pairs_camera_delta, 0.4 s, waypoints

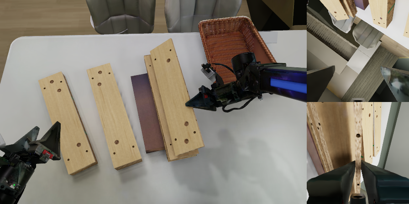R 109 9 672, -81 25 52, -58 -23 -78, 8. L -241 61 506, 26 -74 62, -81 18 56, 84. Camera 800, 0 -39 -92

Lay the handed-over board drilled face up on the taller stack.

R: position x=+30 y=-40 z=-27 rotation rx=+3.3 ry=-2.9 rz=+4.7 grip=-8 | L: position x=+2 y=-7 z=+31 rotation rx=-11.9 ry=+20.9 rz=-9.3
